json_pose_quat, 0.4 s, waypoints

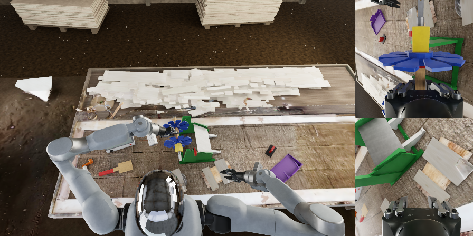R 271 -357 166, 34 52 -78, -45 -64 -62, 45. L 478 -72 330, 24 -65 -72, -4 74 -68, 22. Camera -109 -34 1412, 54 -3 -84, -4 -100 2
{"right": {"position": [0.271, -0.357, 0.166], "rotation": [0.317, -0.901, 0.282, -0.088], "gripper": 0.045}, "left": {"position": [0.478, -0.072, 0.330], "rotation": [0.107, -0.063, 0.926, -0.357], "gripper": 0.022}}

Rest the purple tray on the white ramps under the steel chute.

{"right": {"position": [0.272, -0.505, 0.139], "rotation": [0.141, -0.906, 0.372, -0.143], "gripper": 0.040}, "left": {"position": [0.520, -0.152, 0.252], "rotation": [0.030, -0.072, 0.936, -0.343], "gripper": 0.000}}
